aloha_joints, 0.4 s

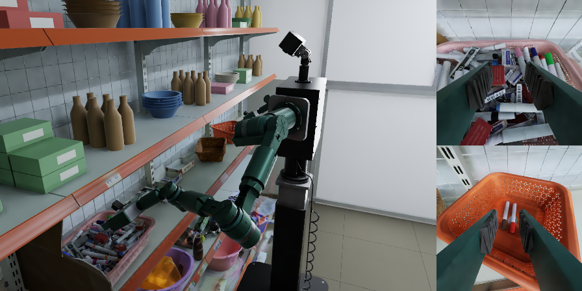R joints 104 -68 -27 -102 -148 -85 147, 458 -749 133, 81 -10 -58, -12 -99 -1, 28. L joints 106 30 -80 -106 -2 38 -68, 487 634 137, 81 2 -59, 3 -100 0, 40. Camera -225 1396 779, 35 -87 -34, -93 -37 0
[1.855, 0.531, -1.397, -1.847, -0.041, 0.658, -1.181, 0.50, 1.821, -1.190, -0.471, -1.784, -2.581, -1.478, 2.560, 0.35]

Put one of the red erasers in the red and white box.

[1.870, 0.529, -1.415, -1.840, -0.045, 0.648, -1.182, 0.50, 1.821, -1.190, -0.471, -1.784, -2.581, -1.478, 2.560, 0.35]
